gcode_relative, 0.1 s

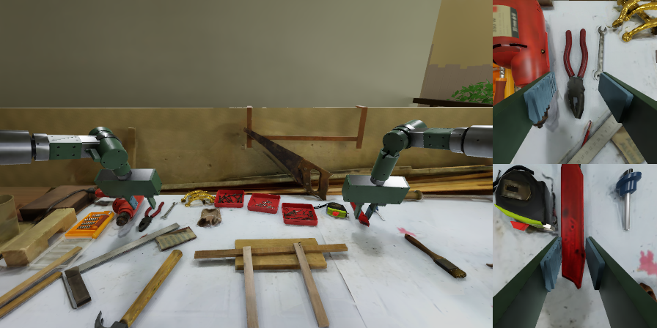R 775 -368 37, 38 -5 -92, -12 -99 0, 28. L 792 326 66, 49 -1 -87, -1 -100 1, 54. Base. Camera 125 0 429, 95 0 -32, 0 -100 0

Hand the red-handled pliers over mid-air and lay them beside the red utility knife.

T1 G91 G1 X-6.5 Y-0.9 Z21.3 A0.0 B0.0 C0.0 S0.0
T2 G91 G1 X3.0 Y0.5 Z-14.1 A0.0 B0.0 C0.0 S50.9
M100 (base) 0.0 0.0 0.1
